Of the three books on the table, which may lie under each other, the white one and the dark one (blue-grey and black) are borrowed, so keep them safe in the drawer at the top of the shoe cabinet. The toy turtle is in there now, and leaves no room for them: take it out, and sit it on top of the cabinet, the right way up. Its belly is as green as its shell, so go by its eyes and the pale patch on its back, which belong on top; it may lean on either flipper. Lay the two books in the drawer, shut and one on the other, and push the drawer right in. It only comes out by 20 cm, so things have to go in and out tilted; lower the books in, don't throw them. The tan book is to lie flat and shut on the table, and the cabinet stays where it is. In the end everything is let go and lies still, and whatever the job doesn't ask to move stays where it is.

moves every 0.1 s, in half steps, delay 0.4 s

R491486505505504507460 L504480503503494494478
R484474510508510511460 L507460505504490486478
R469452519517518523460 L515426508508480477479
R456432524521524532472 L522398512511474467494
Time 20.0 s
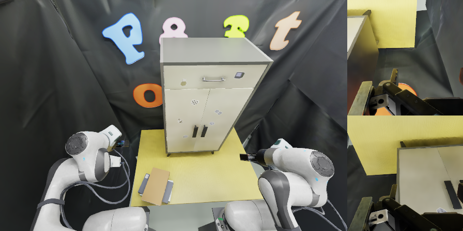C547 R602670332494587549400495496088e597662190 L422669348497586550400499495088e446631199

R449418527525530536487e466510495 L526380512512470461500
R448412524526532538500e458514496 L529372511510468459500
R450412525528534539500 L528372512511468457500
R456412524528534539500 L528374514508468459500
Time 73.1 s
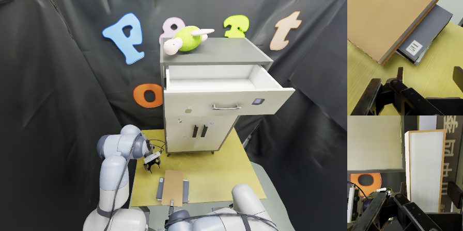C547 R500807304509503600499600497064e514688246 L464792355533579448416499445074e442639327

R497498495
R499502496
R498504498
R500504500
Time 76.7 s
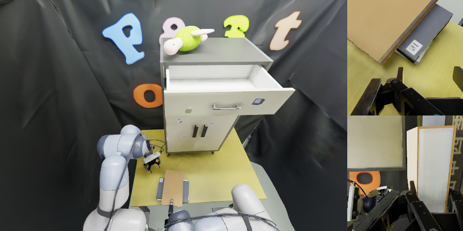C547 R499805304508504600500600496039e514685246 L464793355533579448416499445074e442639327

R510456504
R510456504
R508458503
R506464503
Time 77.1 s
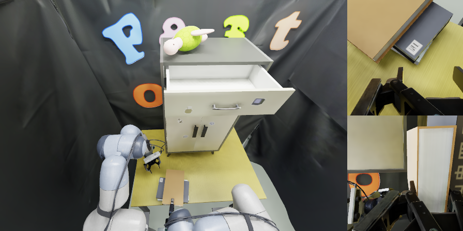C547 R501802305509505599501600495039e514680246 L464793355533579448416499445074e442639327

R504476503
R502490500
hold
R500508498
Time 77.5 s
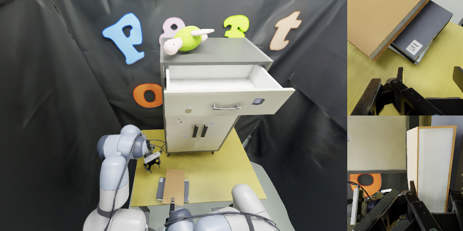C547 R502799305509505600500600495039e514678246 L464793355533579448416499445074e442639327

R498508500
R498508500
R498508502
R498508502
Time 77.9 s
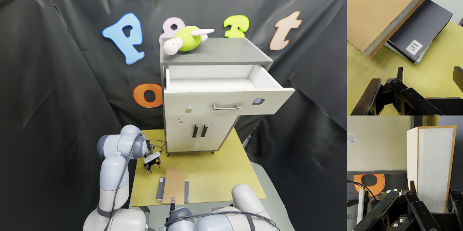C547 R502795306509504600500600496039e514675246 L464793355533579448416499445074e442639327

R498508502
R498508502
R498508500
R496506499
R496504499
R496502499
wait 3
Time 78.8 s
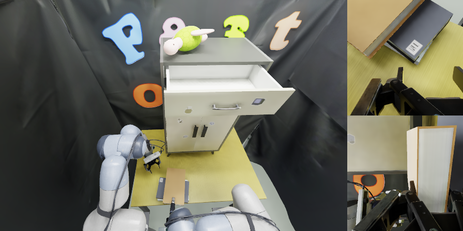C547 R502796306509503600500600497039e514676246 L464793355533579448416499445074e442639327

hold
R522490512496506499490
R545484523494514499490
R571476535492522501490
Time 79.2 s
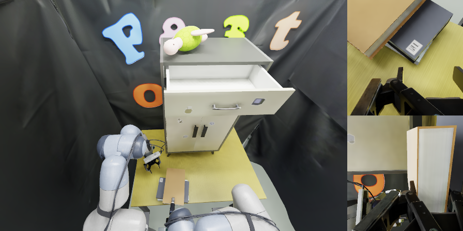C547 R502797306509503600499600497039e514677247 L464793355533579448416499445074e442639327

R588468544488528502490
R596462545485532504490
R598460546483534503490
R599460544483534505490
R599462542483534505490
R575470528485524506490
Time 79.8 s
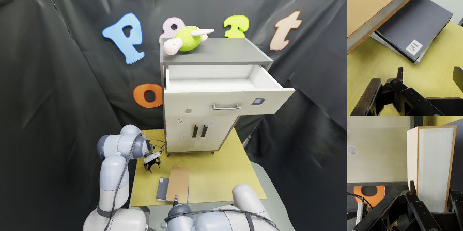C547 R510796310518503598500600497039e513675251 L464793355533579448416499445074e442639327

R576474530487524506490
R580476531487526506490
R592478536487530506490
R573480527489524506490
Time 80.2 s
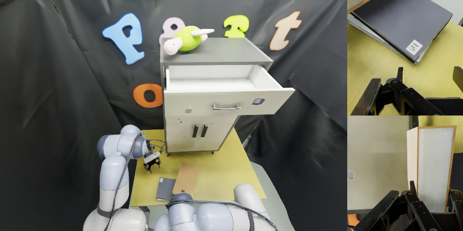C547 R524792318536509593497600492039e513668260 L464793355533579448416499445074e442639327

R576482530489524506490
R580484531491526509490
R590486534491528509490
R573486525491522507490
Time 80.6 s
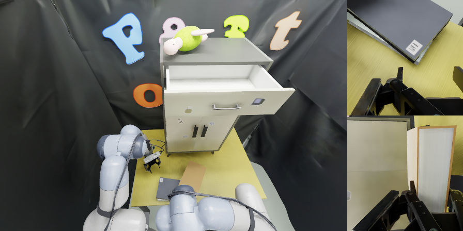C547 R533791323545511589496599489039e513664266 L464793355533579448416499445074e442639327

R577488526491522507490
R579492524491522507490
R587496528493524507490
R570494521493520507490
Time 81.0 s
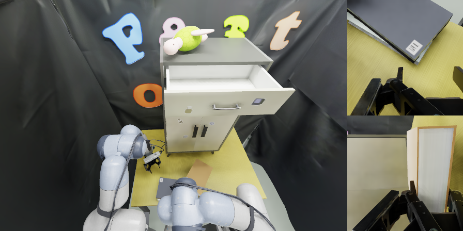C547 R544791328555514583493599488039e514662273 L464793355533579448416499445074e442639327

R573498523493518507490
R577504524493516507490
R587508530495516507490
R569506523495512505490
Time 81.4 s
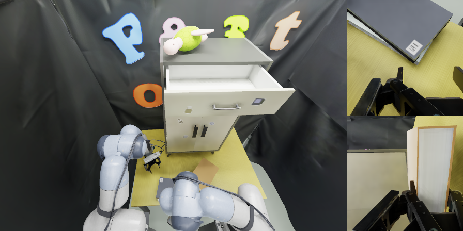C547 R556791334564515576491599488039e515661280 L464793355533579448416499445074e442639327

R570514529495510505490
R574522534495506503490
R581530541495506503490
R567526535495504503490
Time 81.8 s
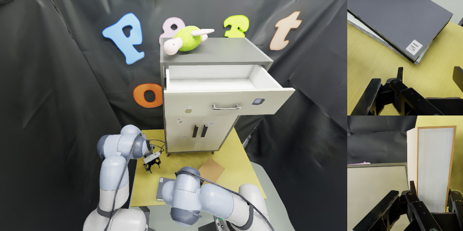C547 R566792338570517569488599488039e516662285 L464793355533579448416499445074e442639327

R571528537
R573530542495502503490
R578532546
R561526538
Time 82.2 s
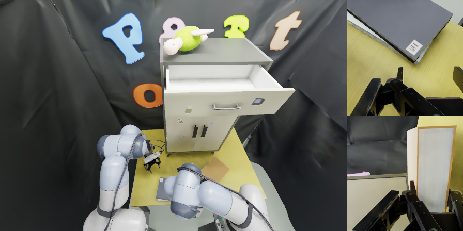C547 R575794341574517565487599489039e516663290 L464793355533579448416499445074e442639327

R562528542497500504490
R564530546
R568534557
R555530547495498503490
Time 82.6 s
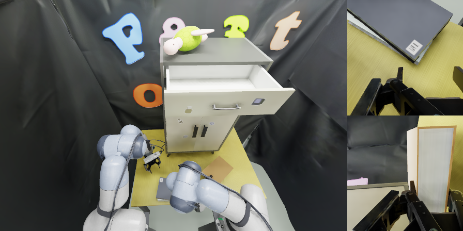C547 R585797347575517563487599489039e517668295 L464793355533579448416499445074e442639327

R561530552
R560532558
R563532564
R553526553
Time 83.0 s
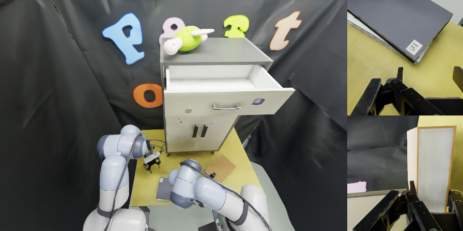C547 R594801353576517563487599490039e517673299 L464793355533579448416499445074e442639327

R551524550
R544522545
R538520544495496503490
R532516539495496503490
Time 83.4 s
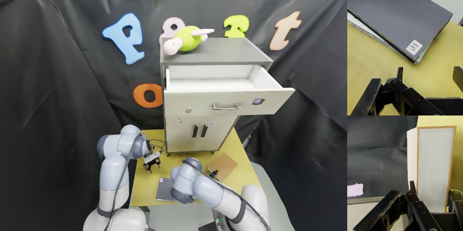C547 R601804360576517563486599490039e519679304 L464793355533579448416499445074e442639327

R528518531495496503490
R523520524495496503490
R517522519493496503490
R514518514493496503490
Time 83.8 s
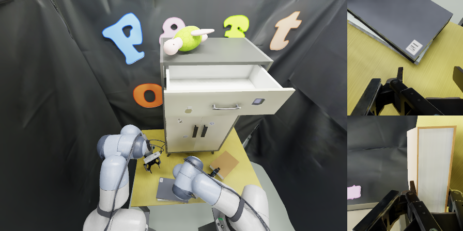C547 R607807366576517563486599490039e521684308 L464793355533579448416499445074e442639327

R512518512493496505490
R513518510493496505490
R513518510493496505490
R513518510493498505490
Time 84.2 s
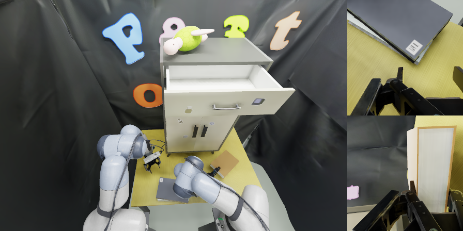C547 R609809369576517563486599490039e522686310 L464793355533579448416499445074e442639327

R513514508493498503490e510504514
R513510508495498503490
R513506506495498503490
R512502504495498503490
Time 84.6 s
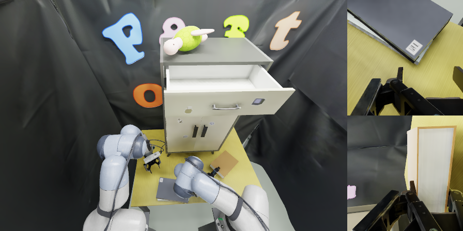C547 R609812369575519563485598489039e522688311 L464793355533579448416499445074e442639327

R510502502496496501490
R508500501494496501490
R508500499
R509498497
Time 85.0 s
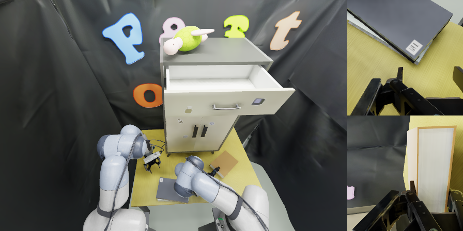C547 R610813370575519563484598489039e523689312 L464793355533579448416499445074e442639327

R509496497
R507496497
R502496498
hold
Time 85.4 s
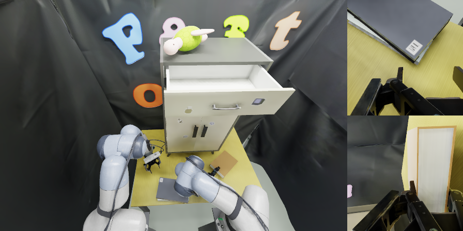C547 R610814371574520564484598487039e524689312 L464793355533579448416499445074e442639327

R496498499
R494498499
R494498499
R494498499
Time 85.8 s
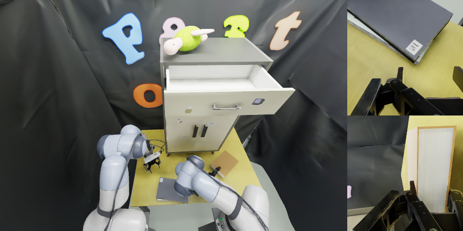C547 R611814371574521564484598486039e524689313 L464793355533579448416499445074e442639327

R494498499
R494498499
R494498499
R494498499
R494498499500500502525
R496498499500500500525
R496498499500500500525
R498498500500500500519
R498504498495500507507
R501506496488500512500
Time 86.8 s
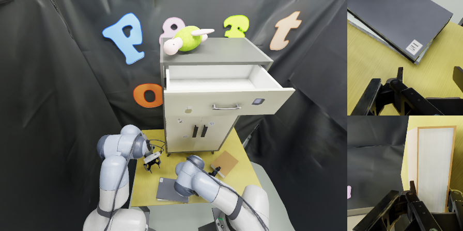C547 R611813370574521564484598486042e524689312 L464793355533579448416499445074e442639328

R501508496483502520500
R503508494480504523500
R499512492480504525500
R498520488480504527500
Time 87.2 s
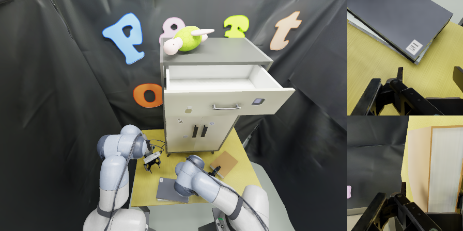C547 R611813371574523564483597485064e523687312 L464793355533579448416499445074e442639328

R494526485480506527500
R492528485480506527500
R486524484482506524500
R483520481486506522500
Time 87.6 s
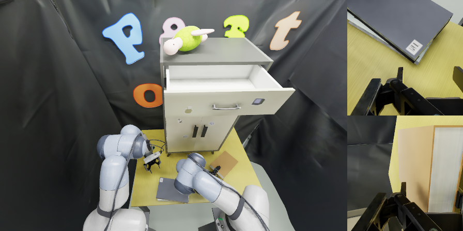C547 R610814370570536562474593475064e524682314 L464793355533579448416499445074e442639328

R477510480489504517500e526464526
R471502477494504513500e520462517
R471486477497504508500
R471472477499504506500
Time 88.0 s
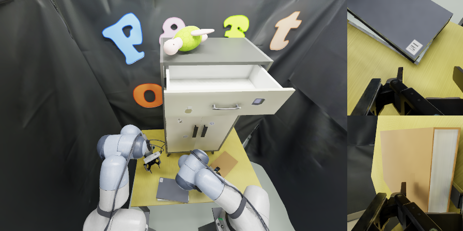C547 R607818367565551556463586465064e527677317 L464793355533579448416499445074e442639328

R467464477
R461460476
R442464469502496498500
R429470461503494496500
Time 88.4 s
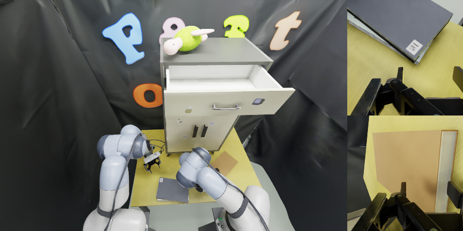C547 R604817363563557553458582463064e528672317 L464793355533579448416499445074e442639328

R422474456505494495500e486458457
R420476453505494493500e487462455
R422474454505494491500
R424472456505494491500
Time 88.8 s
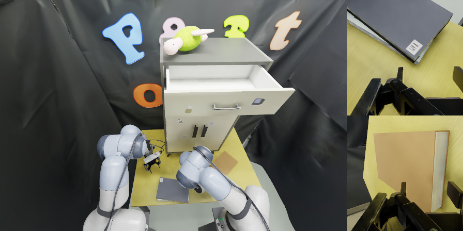C547 R598811359561559553455581462064e528664314 L464793355533579448416499445074e442639328

R440476468505496493500
R438476466505496495500
R437474464505496493500
R429472459505494493500
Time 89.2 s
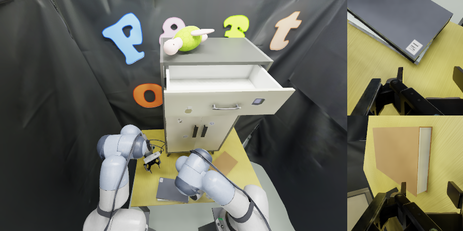C547 R586808351560557556458582461064e525657306 L464793355533579448416499445074e442639328

R438476466505496493500
R435476462505494495500
R434474457505494493500
R428472453505492493500
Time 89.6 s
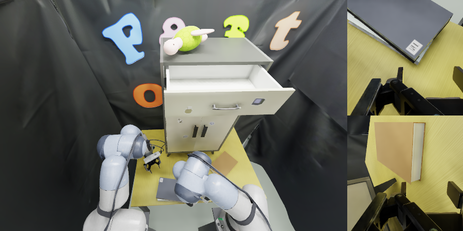C547 R577804344558555560461583461064e524653299 L464793355533579448416499445074e442639328

R437478460505494495500
R436478456505492495500 L504500499504504501500
R434476453505492493500 L509502497508506501500
R427476446505492493500e499488465 L511502496510510504500
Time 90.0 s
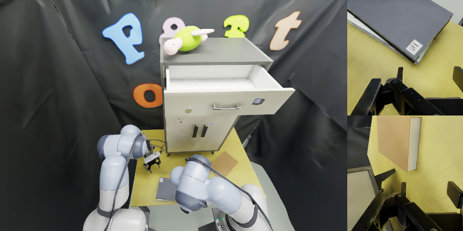C547 R568801338556553564465585460064e523649292 L464793355533579448416499445074e442639328

R436480454505494493500 L509502493510510504500
R433484451507492495500 L510502485511514506500
R429488449507490493500 L511502481515518508500
R420490443507486493500 L511500479519520509500
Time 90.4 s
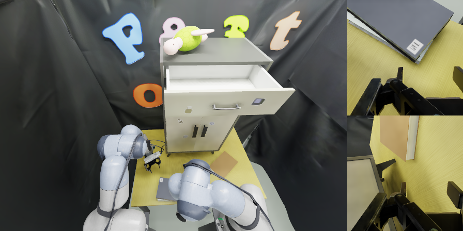C547 R557796330551550570470587460064e523645285 L465793356532580449415500447074e443639327

R429494449505490493500 L507494479515518508500
R426500444507488493500 L508488477517520509500
R424502442507486493500 L505484479519522511500
R419506435509482491500 L505484479521524511500
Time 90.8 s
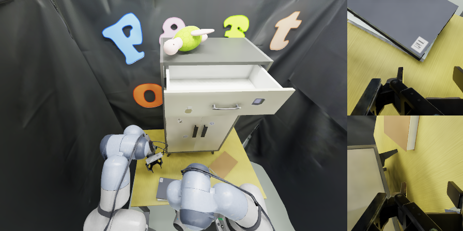C547 R550793324547547575474588461064e523643280 L468795357528583452413501451074e445639327

R432510441507488493500 L503482478517520509500
R433520437509486491500 L509482479517520509500
R433530435511484492500 L513484482517522509500
R430540428514482490500 L519488483519524509500
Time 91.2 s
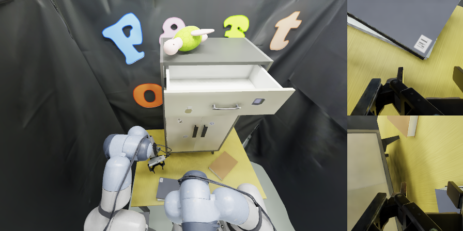C547 R540790317539543581480590462064e522643272 L471797356521587456409501459074e450638326

R445544437511488492500 L515486482515520508500
R446554433512488490500 L523490485515522506500
R444560433512486490500 L528492488513522506500
R438562430514484490500 L533494493515524506500
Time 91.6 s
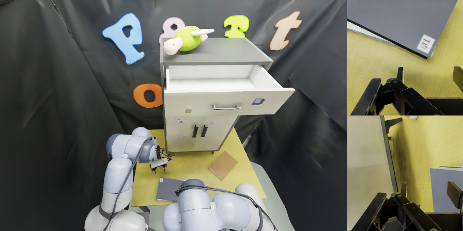C547 R530788310529538588486592464064e521644264 L474798355514591461405501467074e454636324

R449560439511488492500 L528494492511520506500
R449566439513488492500 L531498493511518506500
R450568442513490494500 L531502495509516505500
R452570446513490494500 L529504498509516505500
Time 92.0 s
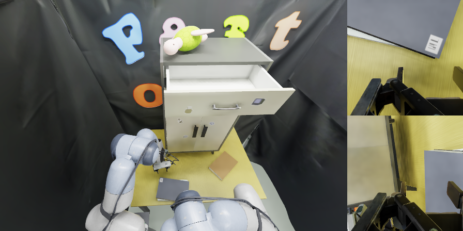C547 R520790302518532593492595469064e519650256 L479799355509594466402501478074e459636323

R457570449513492494500 L527508498509514505500
R470564461509494493500 L518508501507510505500
R477560468509496493500 L516510502505508505500
R480556475507498495500 L511508506506506503500
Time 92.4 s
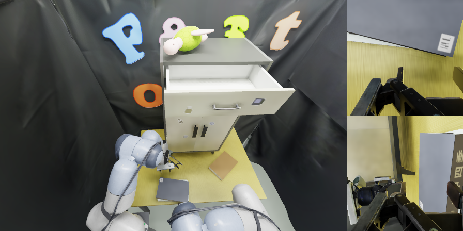C547 R511795293507525596496597475064e518659247 L487799355504595471401501489074e464636321

R481552479505500495500 L511508510506506503500
R483550481505500495500 L509508509506506503500
R484548483505500495500 L511508508505506505500
R486546484505500497500 L511508506505506505500
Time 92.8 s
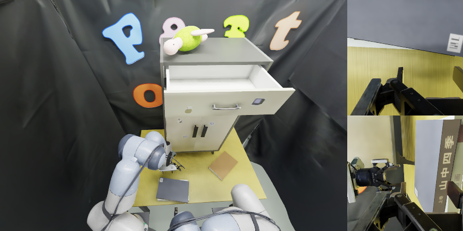C547 R507798289502521598498598479064e517666242 L490800354503596472400501494074e466636320

R488548484505500497500 L511506506505504505500
R488546484505500497500 L507506507505504505500
R492544489 L501504508503502505500
R497542491 L497504508
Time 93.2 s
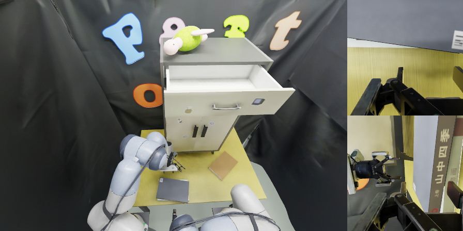C547 R504800287500519598498598481064e517669240 L492801355502596474400501498074e468637320

R499540496501502494500 L493502507
R500538498501502494500 L491502507
R500536498 L491502505
R500536498 L491502505
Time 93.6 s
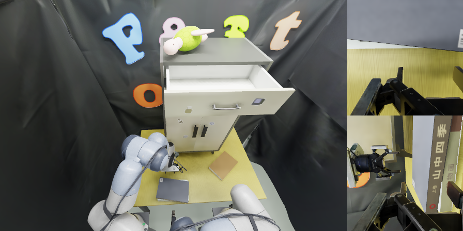C547 R502801285498518598498598482064e517672238 L495801355501597474400501500074e469638320

R500534498 L493502505
R500528498 L497500504
R500520498
R500510498
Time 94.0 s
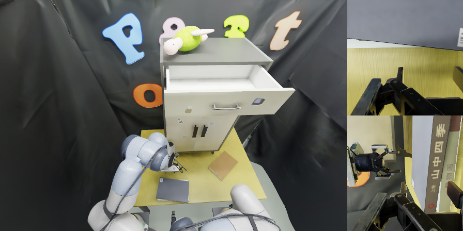C547 R502802285498518598499598482064e517673238 L494802355500597475400500500074e469638320

hold
R500494498
R502492498
R502494500
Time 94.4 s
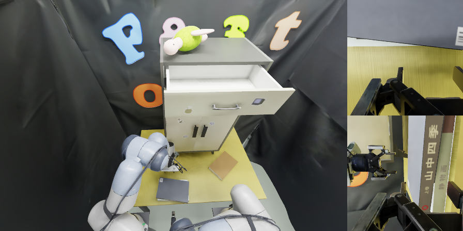C547 R502806285499517599501599483064e517677238 L494802355499597475400499500074e469638320

R502494502
R502492502
R500492502
R500492500
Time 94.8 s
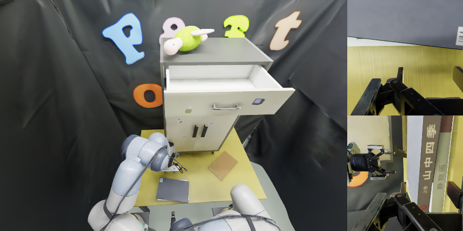C547 R502807284499517599501599483064e517678238 L494802356499597475400499500074e470638320

R500492500
R502494500
R504496501
hold
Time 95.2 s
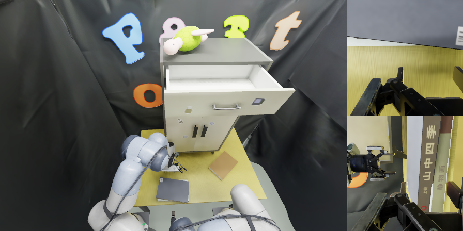C547 R502807285500517599500599483064e517678239 L494802356499597475400499500074e469638320

hold
hold
hold
hold
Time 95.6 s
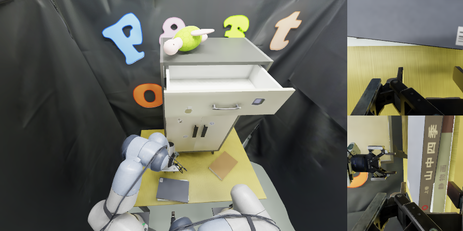C547 R502806285500517599500599483064e517677239 L494802356499597475400499500074e469638320

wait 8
L501524496
L503546492
L504570488
L508588485
